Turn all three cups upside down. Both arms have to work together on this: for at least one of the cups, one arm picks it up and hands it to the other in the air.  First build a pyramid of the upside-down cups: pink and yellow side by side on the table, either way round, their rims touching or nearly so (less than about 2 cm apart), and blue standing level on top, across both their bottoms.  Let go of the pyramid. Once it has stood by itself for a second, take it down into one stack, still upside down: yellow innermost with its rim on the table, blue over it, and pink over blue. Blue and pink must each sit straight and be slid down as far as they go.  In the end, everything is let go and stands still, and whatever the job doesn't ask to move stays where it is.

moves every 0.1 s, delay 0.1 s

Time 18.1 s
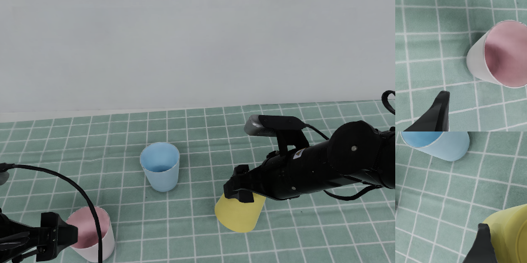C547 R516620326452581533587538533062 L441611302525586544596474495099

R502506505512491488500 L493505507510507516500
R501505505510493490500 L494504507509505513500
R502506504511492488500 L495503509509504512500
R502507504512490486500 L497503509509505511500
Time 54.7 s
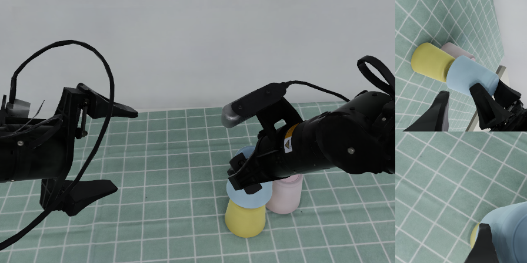C547 R517605328467583545581501558060 L473583319565557549533420549100

hold
R500510500
R500520499
R500532499
R500541500
R499542501
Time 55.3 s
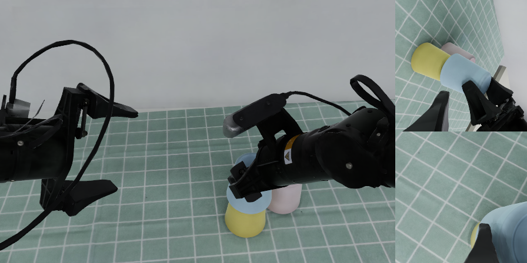C547 R517611328467583545581501558060 L473583319565557549533420549100

R499540501
R499531501
R499525501
R500518501
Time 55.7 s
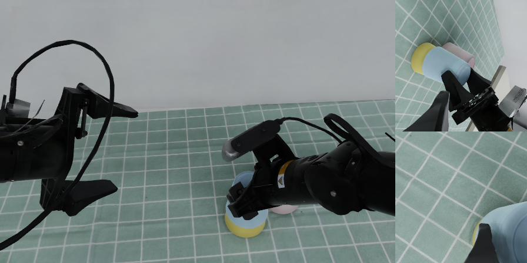C547 R517622328467583545581501558060 L473583319565557549533420549100

R500514501
R500510500499499499516
R500508500499499499516
R500506499499500499510
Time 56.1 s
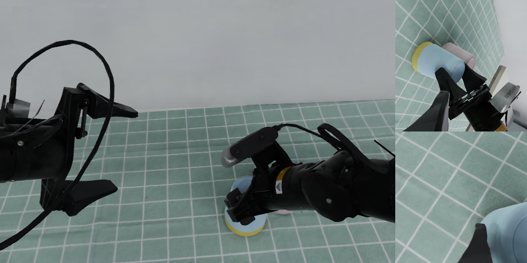C547 R516625328466582545581501559070 L473583319565557549533420549100

R501507499
R501507499
R502507499
R504495495
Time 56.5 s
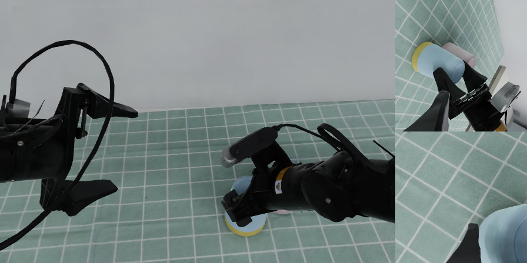C547 R516625328466582545581501558076 L473583319565557549533420549100

R507483491
R518469489499504499500
R529461488500508499500
R536472495500510499500
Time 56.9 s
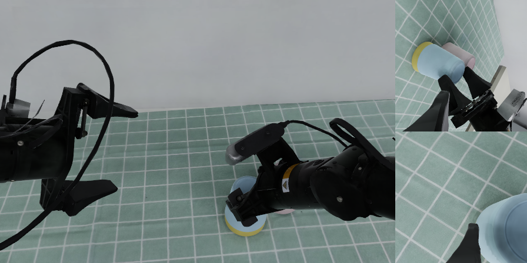C547 R518621326467583545582501558076 L473583319565557549533420549100

R537486502500509499500
R534497505499507499500
R528500505499505499500
R518499503499504500500
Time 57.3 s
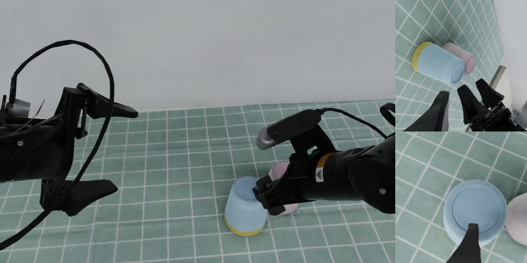C547 R530614327472583549587500549076 L473583319565557549533420549100

R514499502500504501500
R513498501500504501500
R512498502500504500500
R510497503501503501500
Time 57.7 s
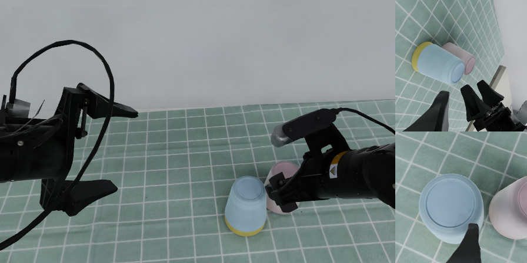C547 R535615328475583550589500545076 L473583319565557549533420549100

R510497503501503501500
R510497503501503501500
R510497503501503501500
R507496503
